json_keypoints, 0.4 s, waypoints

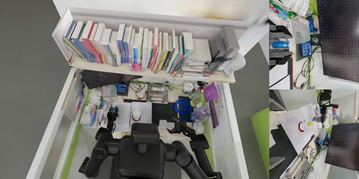R 274 -235 201, 45 79 -42, 87 -50 0, 106. L 392 268 122, 97 0 -26, 0 -100 0, 35. Camera -101 50 1435, 48 3 -88, 9 -100 2
{"right": {"points": [219.6, -329.4, 251.3, 219.3, -203.6, 201.0, 328.2, -266.1, 200.9]}, "left": {"points": [275.6, 267.6, 153.5, 391.7, 240.6, 122.4, 391.5, 295.5, 122.5]}}

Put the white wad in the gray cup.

{"right": {"points": [219.7, -329.4, 251.3, 219.1, -203.5, 201.0, 328.6, -266.4, 200.8]}, "left": {"points": [277.2, 267.8, 155.6, 393.2, 240.3, 124.5, 393.1, 296.4, 125.0]}}
